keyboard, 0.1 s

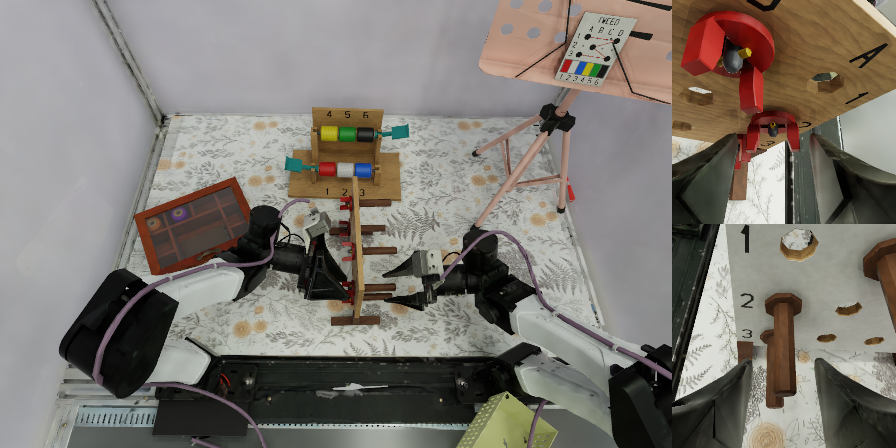R 112 763 288, -98 22 1, -3 -17 99, 45. L 18 757 294, 98 19 -12, 1 -57 -82, 56. Camera 896, 1 87 50, 100 -1 0

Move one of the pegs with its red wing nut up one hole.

R> x1
